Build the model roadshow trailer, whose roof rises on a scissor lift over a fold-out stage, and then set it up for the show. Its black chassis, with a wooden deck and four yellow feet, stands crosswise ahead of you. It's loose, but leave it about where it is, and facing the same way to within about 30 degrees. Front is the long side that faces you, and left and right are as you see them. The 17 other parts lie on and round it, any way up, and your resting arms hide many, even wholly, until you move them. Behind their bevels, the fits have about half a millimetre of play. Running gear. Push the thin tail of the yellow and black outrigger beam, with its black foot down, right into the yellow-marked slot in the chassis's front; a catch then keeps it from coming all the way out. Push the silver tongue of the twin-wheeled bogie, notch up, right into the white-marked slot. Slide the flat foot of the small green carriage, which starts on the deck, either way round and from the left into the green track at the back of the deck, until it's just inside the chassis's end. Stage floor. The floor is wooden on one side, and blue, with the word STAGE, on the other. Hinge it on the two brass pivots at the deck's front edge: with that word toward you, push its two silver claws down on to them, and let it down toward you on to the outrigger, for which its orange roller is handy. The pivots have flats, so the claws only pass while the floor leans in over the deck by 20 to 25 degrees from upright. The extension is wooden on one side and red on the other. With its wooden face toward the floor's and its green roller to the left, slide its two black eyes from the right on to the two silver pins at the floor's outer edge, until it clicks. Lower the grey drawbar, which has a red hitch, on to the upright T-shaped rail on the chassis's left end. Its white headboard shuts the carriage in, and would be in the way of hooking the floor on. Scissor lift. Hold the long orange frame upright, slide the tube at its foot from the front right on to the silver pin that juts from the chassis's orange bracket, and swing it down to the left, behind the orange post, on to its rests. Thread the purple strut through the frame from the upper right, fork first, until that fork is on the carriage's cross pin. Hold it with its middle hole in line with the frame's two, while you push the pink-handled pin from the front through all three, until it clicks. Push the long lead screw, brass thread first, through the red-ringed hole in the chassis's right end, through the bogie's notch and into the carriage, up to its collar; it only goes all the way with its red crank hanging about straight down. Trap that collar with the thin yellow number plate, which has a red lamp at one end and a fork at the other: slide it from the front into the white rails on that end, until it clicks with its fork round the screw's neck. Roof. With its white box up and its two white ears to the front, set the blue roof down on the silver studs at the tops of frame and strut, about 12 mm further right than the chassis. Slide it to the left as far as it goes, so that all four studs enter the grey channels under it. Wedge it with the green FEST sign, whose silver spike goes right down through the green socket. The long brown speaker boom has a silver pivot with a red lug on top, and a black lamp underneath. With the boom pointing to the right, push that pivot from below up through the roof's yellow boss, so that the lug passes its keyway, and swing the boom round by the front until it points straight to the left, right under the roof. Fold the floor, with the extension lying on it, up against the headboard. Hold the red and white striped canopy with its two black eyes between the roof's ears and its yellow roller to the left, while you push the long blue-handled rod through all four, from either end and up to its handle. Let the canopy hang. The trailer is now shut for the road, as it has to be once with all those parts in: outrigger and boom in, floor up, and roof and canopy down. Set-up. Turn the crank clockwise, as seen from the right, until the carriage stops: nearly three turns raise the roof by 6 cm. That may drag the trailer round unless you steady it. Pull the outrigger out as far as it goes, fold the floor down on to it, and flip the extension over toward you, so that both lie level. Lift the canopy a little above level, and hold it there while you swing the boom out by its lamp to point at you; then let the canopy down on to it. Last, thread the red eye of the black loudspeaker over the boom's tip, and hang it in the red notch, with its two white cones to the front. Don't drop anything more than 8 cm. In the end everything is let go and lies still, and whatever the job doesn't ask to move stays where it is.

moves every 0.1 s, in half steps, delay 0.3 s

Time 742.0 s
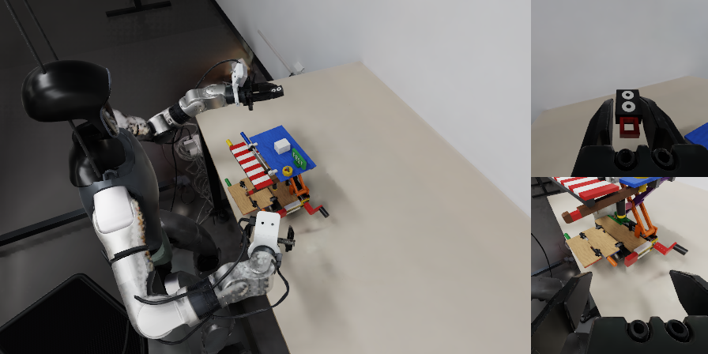C550 R506667351517542589598500481081e456645293 L512633438600493504505514401026e427657429

L514460423514528493490
L509460423515528491490
L508460421515530491490
L506464426514526493490
L504466425516526494490
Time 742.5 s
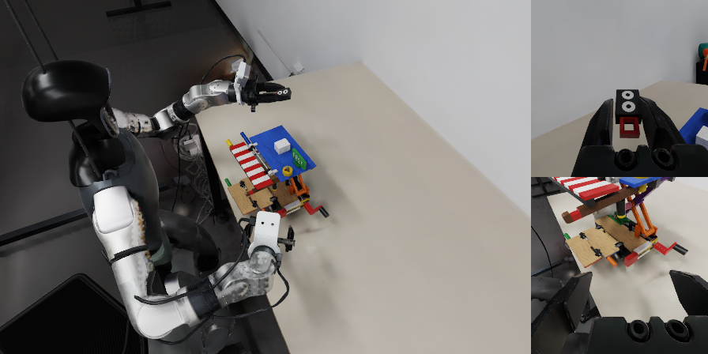C550 R506667351517542589598500481081e456645293 L515625423598489482485525404026e432653429

L500470424518528495490
L498472429516526494490
L496474429518526495490
L494474423520526494490
L494476434516524494490
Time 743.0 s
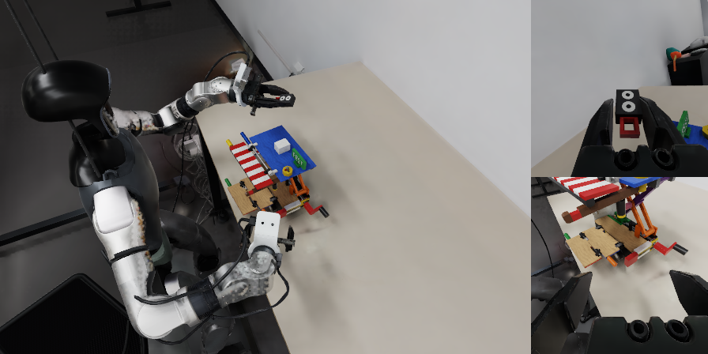C550 R506667351517542589598500481081e456645293 L515618407591489460467537413026e437648428

L493482436518522495490
L491484440518522495490
L491484440518520495490
L495486461511514496490e512478498
L495488467508512497490e509480500
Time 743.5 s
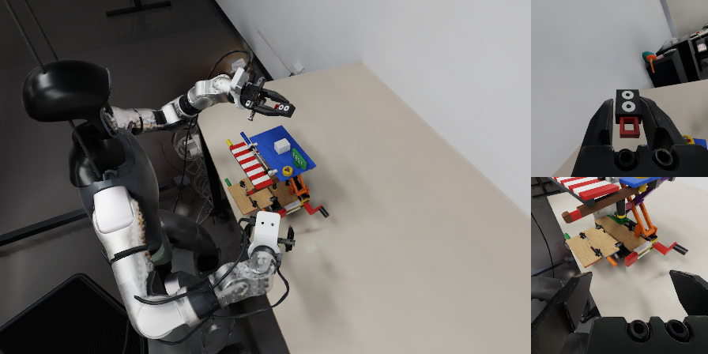C550 R506667351517542589598500481081e456645293 L513614391581493441453552429026e440644427

L495490472507512499490
L494490469507512499490
L494490473505510498490
L494490478503508497490
L495488481503506497490
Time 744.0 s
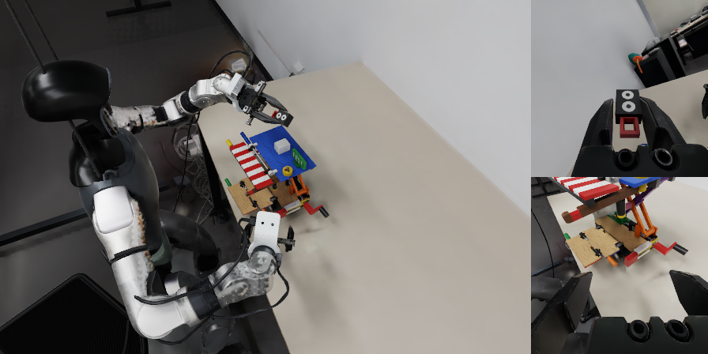C550 R506667351517542589598500481081e456645293 L512614385576497435448558437026e442641427

L496486479504506495490
L496486479504508495490
L497486481503506497490
L500486491
L502488496
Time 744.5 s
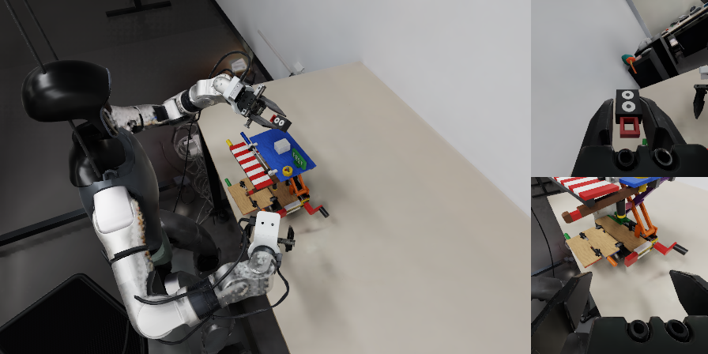C550 R506667351517542589598500481081e456645293 L510614381572500431445560442026e443640427

L501490498
L501490498
L501488498
L503488499
L504490502
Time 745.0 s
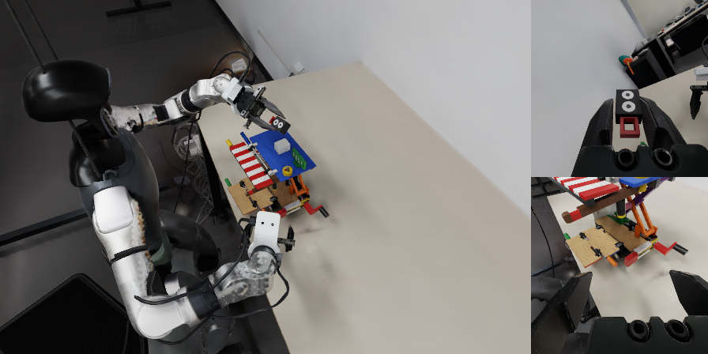C550 R506667351517542589598500481081e456645293 L510613380571501430444561444026e443639426

L503494503
L502496501
hold
L489500471512512498490
L477502442523522497490
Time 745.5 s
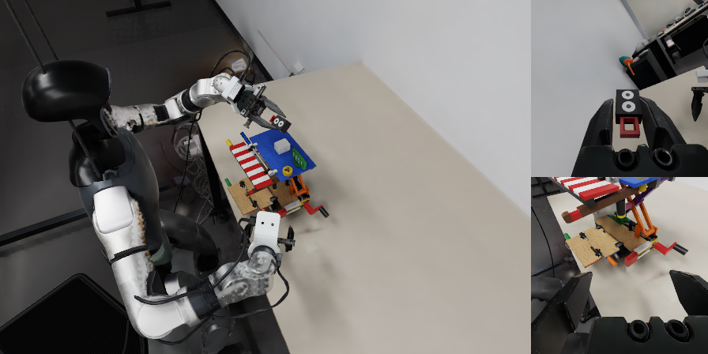C550 R506667351517542589598500481081e456645293 L510612380571500430444561443026e444638426

L482506451520518498490
L481516448524520500490
L476520444529522499490
L468524432536526498490
L469530436538526499490
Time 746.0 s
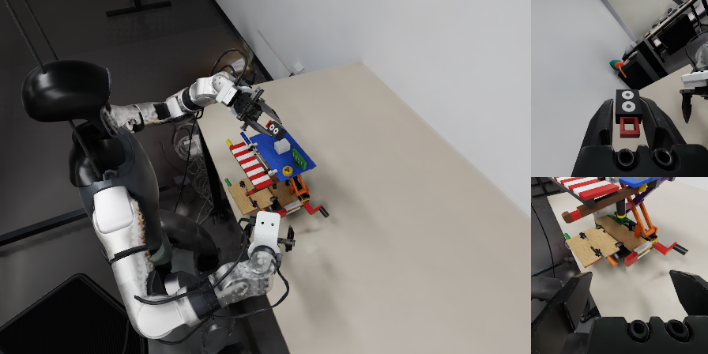C550 R506667351517542589598500481081e456645293 L506612370561509421440569460026e447634423

L469538441539526500490
L470540448539524500490
L470546454541522500490
L472548459542520499490
L474552465542518499490
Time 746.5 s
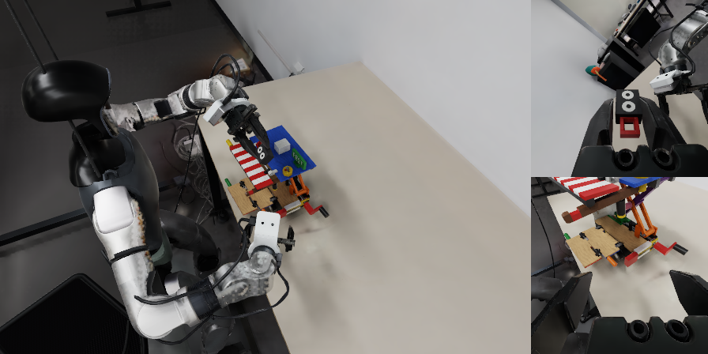C550 R506667351517542589598500481081e456645293 L499616357546528416437577491026e450628420

L474554469543518501490
L475556476543516501490
L479558482543514501490
L481562489544512499490
L483562495544510499490
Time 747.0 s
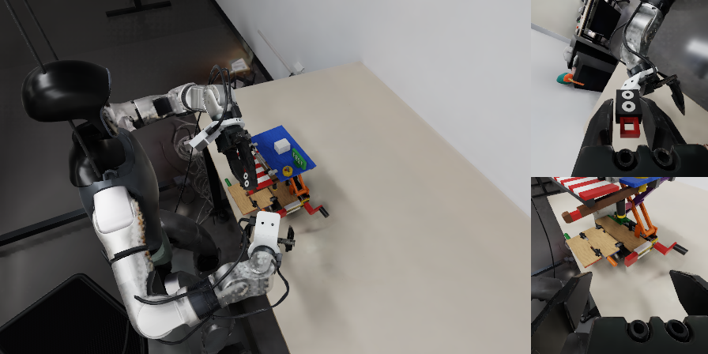C550 R506667351517542589598500481081e456645293 L492625349533554423440575526026e452623415

L484562502546510500490
L483562504546510500490
L486562512546508500490
L488562517546506500490
L490562522546504498490
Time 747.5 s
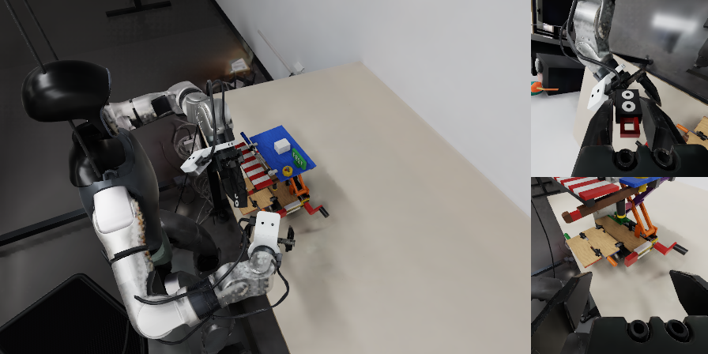C550 R506667351517542589598500481081e456645293 L487637346527577442445562556026e453618410

L493562525546504498490
L495560531547502497490e498478480
L497558536545502496490e498476480
L496558544545500498490
L495560546544500499490
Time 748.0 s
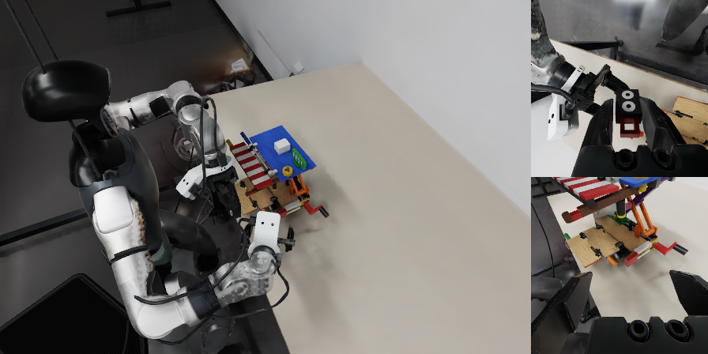C550 R506667351517542589598500481081e456645293 L484650350528593474452537580026e454614404

L500538535529498497490
L504532532526498496490
L504528532526496496490e496484485
L505530535528498497490e495482481
L503524528518496499490
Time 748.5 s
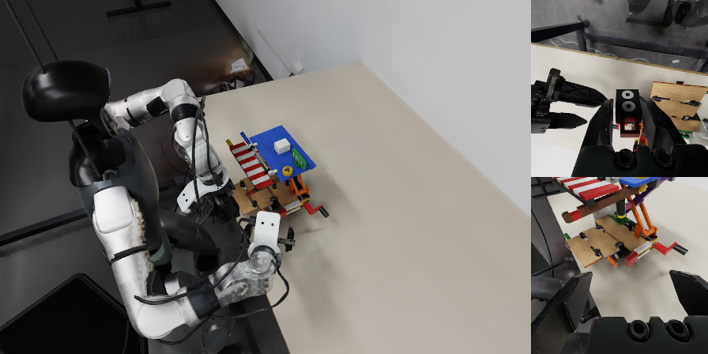C550 R506667351517542589598500481081e456645293 L483659356529596496454517587026e454611400

L506520522510496502490
L512512518506496501490
L516508518504496500490
L519506517504496500490
L519506517504496500490e498494495
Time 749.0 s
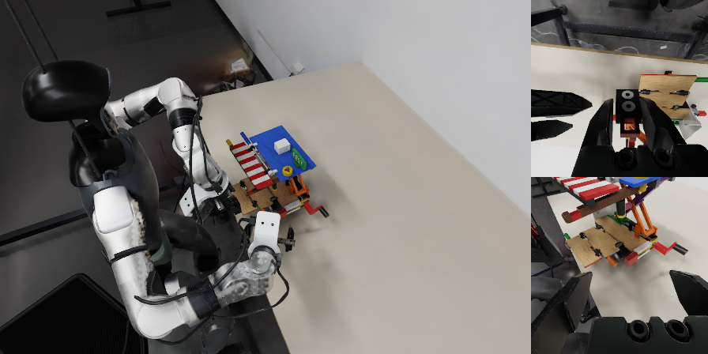C550 R506667351517542589598500481081e456645293 L483663361532594510455505589026e453609398

L520508520505496498490e498494495
L514508517504496500490
L510508511
L508504508
L507502505
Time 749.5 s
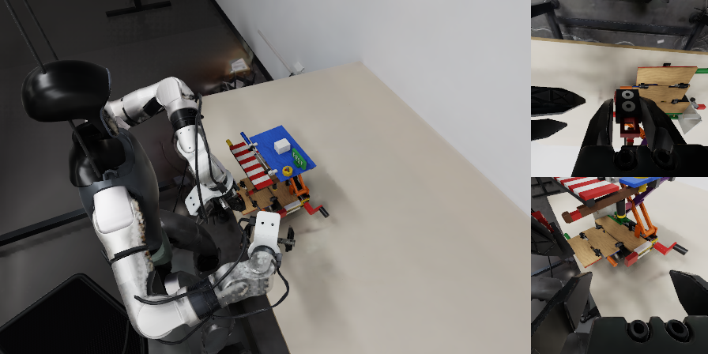C550 R506667351517542589598500481081e456645293 L486664364533593514456502590026e453608397

L507502505
L507502505
L505502504
hold
hold
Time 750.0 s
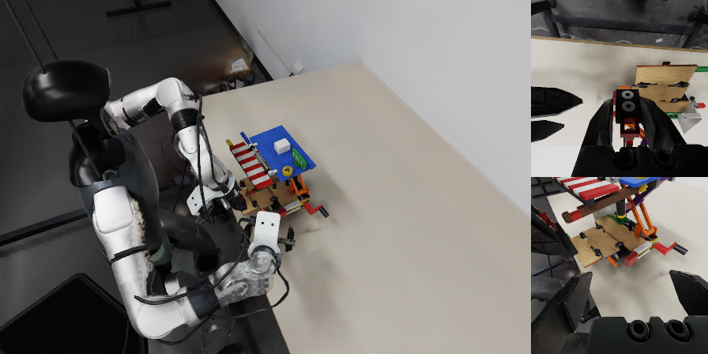C550 R506667351517542589598500481081e456645293 L487664364533593515455502589026e453608397

hold
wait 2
L505498504501498503490
L509498508502498505490
L511498509
L509500508
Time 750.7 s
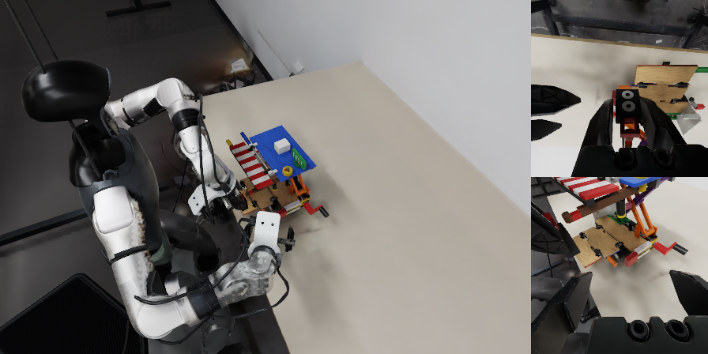C550 R506667351517542589598500481081e456645293 L488664365532594515454502589026e453609397

L508500506
L508500506
L509500504e498492490
L509500504e498492490
L506500502
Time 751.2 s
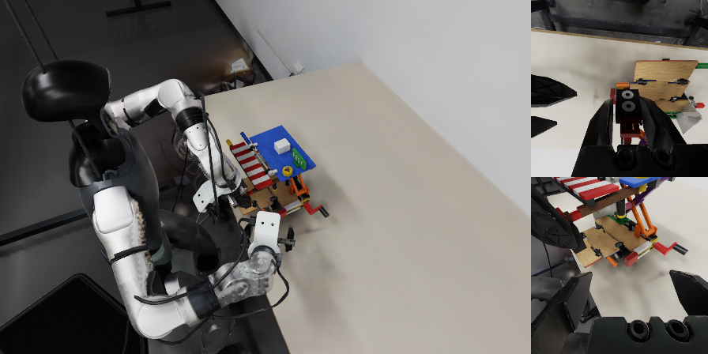C550 R506667351517542589598500481081e456645293 L490664366530594515453501588026e453609397

hold
hold
hold
hold
hold
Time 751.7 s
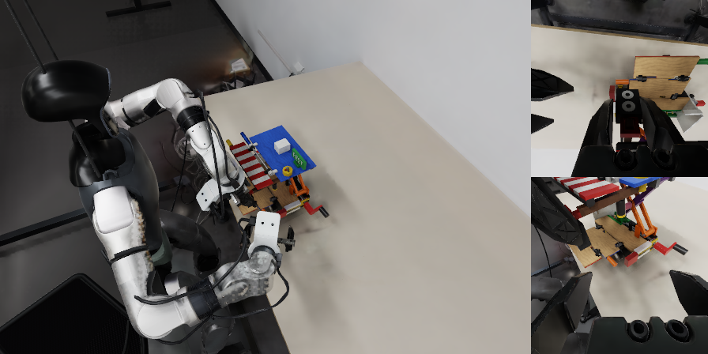C550 R506667351517542589598500481081e456645293 L491664367530594516453500588026e453609397

L505500504
L508498506503502499490
L510500507
L510502507
L508506506
L505508504
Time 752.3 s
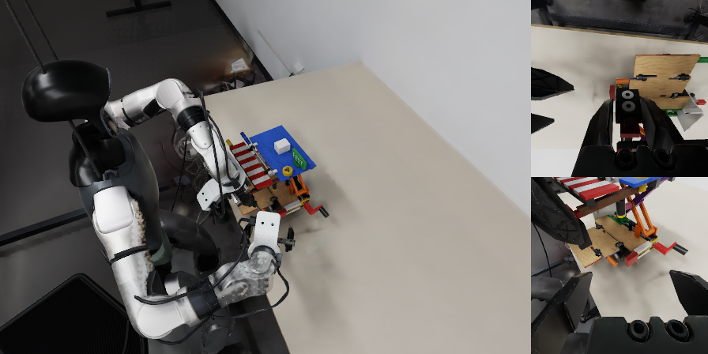C550 R506667351517542589598500481081e456645293 L492664367530594516454500589026e453609396

L503508503
L502504501
hold
hold
hold
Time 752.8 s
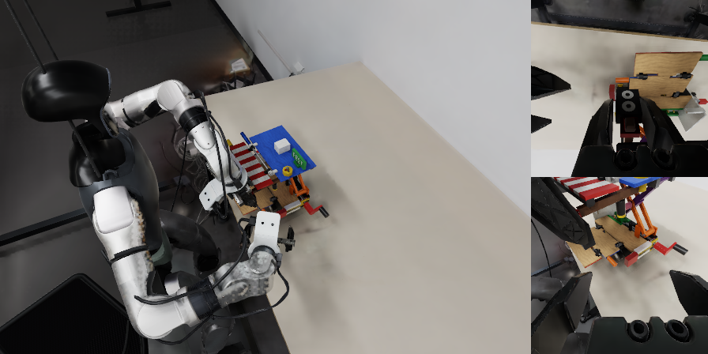C550 R506667351517542589598500481081e456645293 L492664368530594516454500589026e453609396

hold
hold
hold
L500500500500502500514
L500500500500502500514
L500500500500502500512
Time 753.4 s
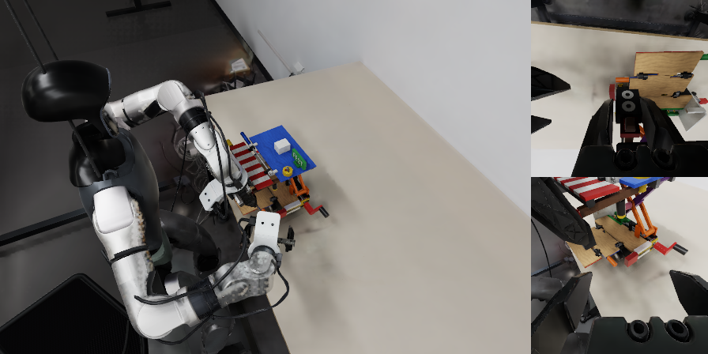C550 R506667351517542589598500481081e456645293 L493665368530594516454499589026e453610396

hold
hold
hold
hold
L496486498
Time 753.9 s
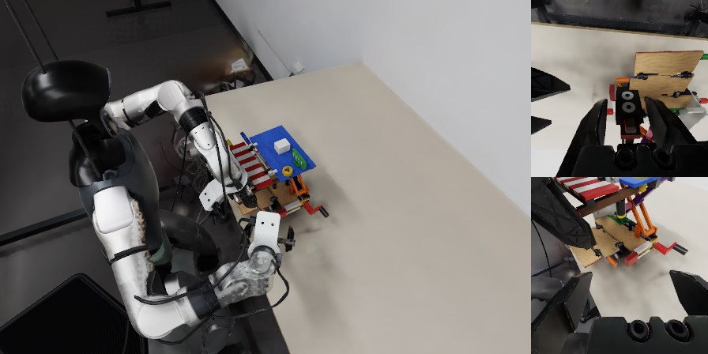C550 R506667351517542589598500481081e456645293 L493664368531594516455499589038e453609396

L491470496
L485458494
L481456489
L484474491
L492488494
L494498498
L496498498
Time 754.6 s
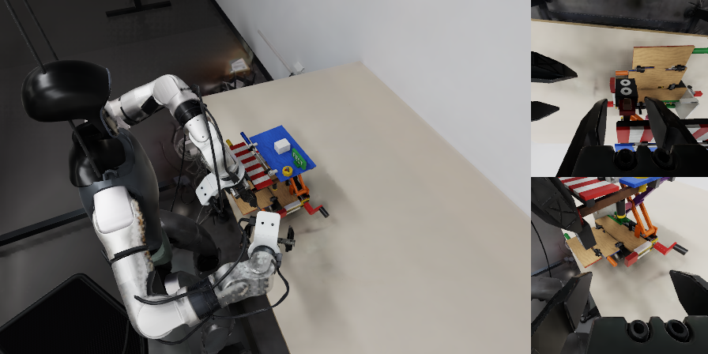C550 R506667351517542589598500481081e456645293 L491657367532593516455500589038e452606397

hold
L497498497
hold
hold
hold
hold
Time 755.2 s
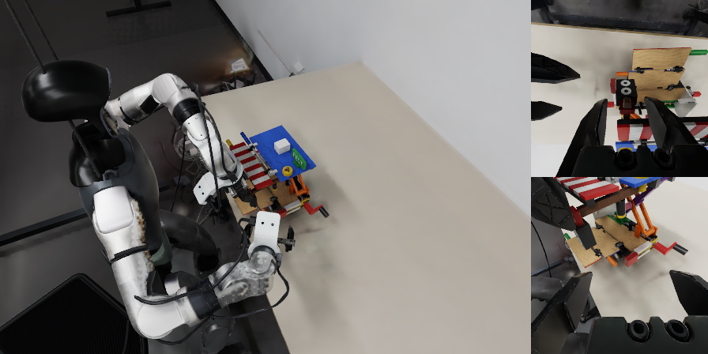C550 R506667351517542589598500481081e456645293 L491657367531594516455499589038e451605397

R514492508505514498500 L479486489
R529484515511528496500 L456470476
R534478517513536495500 L445474461487500505500
R536476513513538495500 L447486451473500512500
R534476508513540495500 L461498448462498516500e494494513
R533478504511540496500 L470502448458498517500e500502515
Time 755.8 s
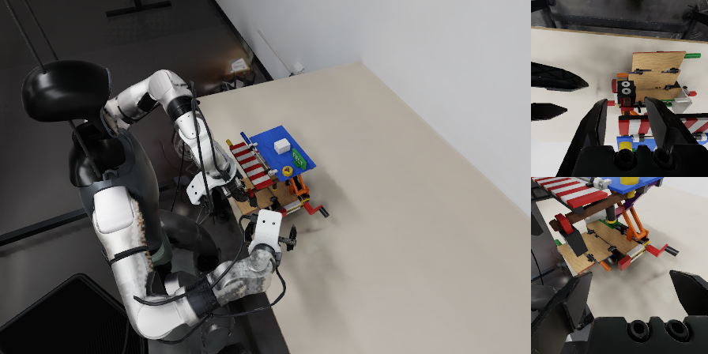C550 R510665353529538588595499469081e456647293 L485653363531594515455501589038e450603397

R528480497508542497500 L478504451455498518500
R525482493508542497500 L480502454455498518500
R519484486505540498500 L483492453454496515500
R519486482505540498500 L484486456455496513500
R515488476501542498500 L485480459455494513500
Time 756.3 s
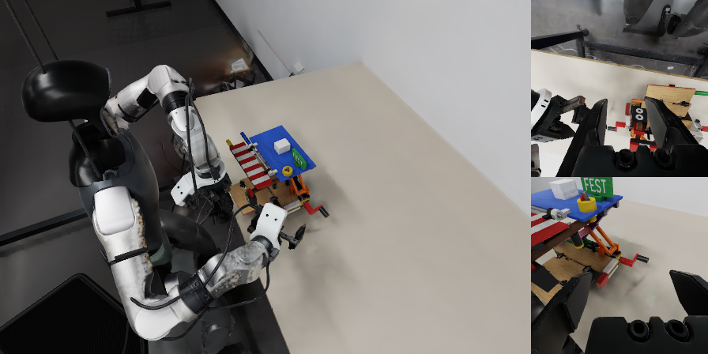C550 R518661352559531575578499438081e453650294 L479653353518597483451524584038e450603401

R509490474501542498500 L488476462455494513500
R503492482500526500500 L491472466455492513500
R499496493500510500500 L494468469455490513500
L497466472455490513500
L500462476455488513500
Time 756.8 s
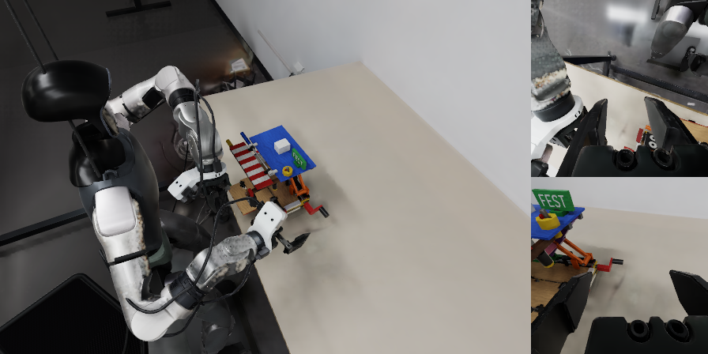C550 R521658348577529557560499420081e451652294 L477650346512589456443542571038e451607407

L503460482456488511500
L504456486456486511500
L509456493458484512500
L510454498458484512500
L514456504458484510500
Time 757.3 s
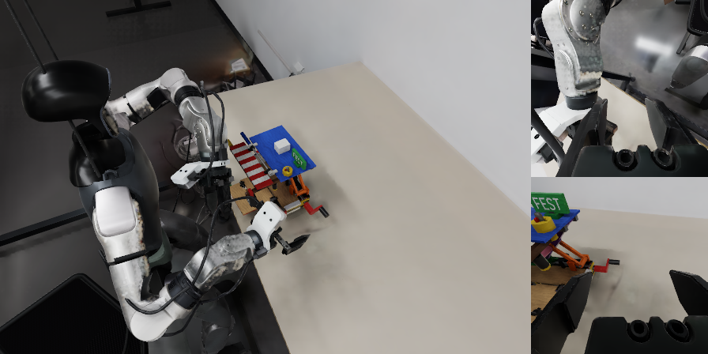C550 R521658348578529556559499419081e451653294 L479643343511572432432555547038e450613413

L516454509458482510500
L516456513459482509500
L518456519459480509500
L519458526459478509500
L520460528459478509500
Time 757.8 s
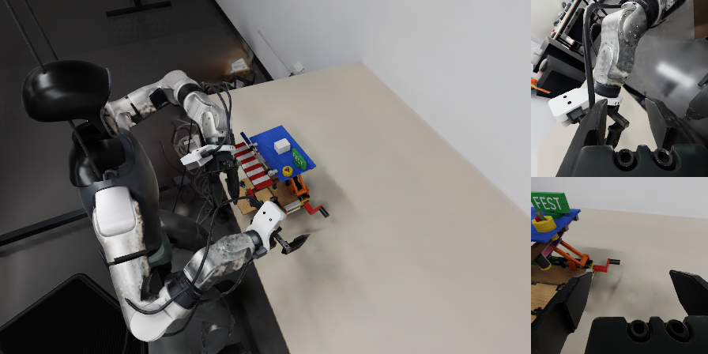C550 R521658348578529556559499419081e451653294 L483636346518551416421558518038e448619421

L523462536462476507500
L524464541464476508500
L523468547464474508500
L522472551464474508500
L521478557466472507500
